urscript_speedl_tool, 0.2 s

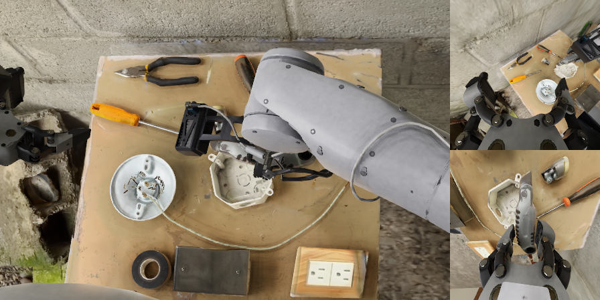R -118 889 280, -23 97 6, 23 -1 97, 43. L -382 751 326, 57 50 65, 76 -2 -65, 121. Camera 956, -19 93 30, 98 20 0

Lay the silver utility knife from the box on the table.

speedl(in_tool([-0.059, 0.062, -0.007, -0.16, 0.03, 0.69]), a=5) # right
rq_move(177) # right
speedl(in_tool([-0.118, 0.058, 0.007, -0.53, 0.11, 0.29]), a=5) # left
rq_move(0) # left
